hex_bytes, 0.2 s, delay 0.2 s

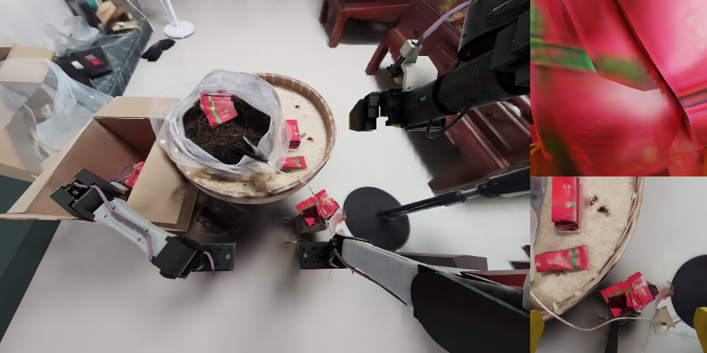R 256 262 251, -3 89 45, 100 1 4, 94. L -615 835 213, -16 98 9, 50 0 86, 84. Camera 990, 1 91 41, 100 -1 0

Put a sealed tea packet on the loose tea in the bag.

80080080080080080000080C8098027EF8047EB28C
